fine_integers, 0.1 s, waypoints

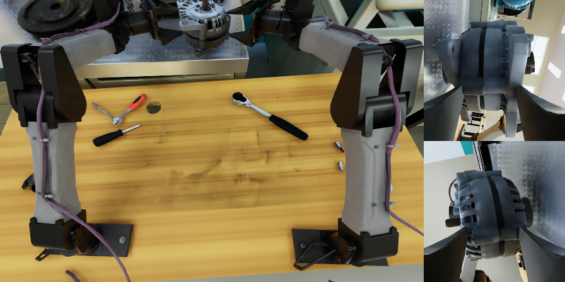R 609 -56 162, 54 80 -24, -21 -15 -97, 61. L 609 111 169, 47 -87 -12, 13 -7 99, 62. Camera 43 -16 541, 41 3 -91, 3 -100 -3
60878,-5550,16244,-17211,6174,-3523,6095,60866,11135,16876,16324,4831,3055,6182

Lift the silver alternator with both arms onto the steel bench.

59412,-2987,16644,-17077,5067,-3343,2275,59522,8900,17876,16351,4007,2953,2189
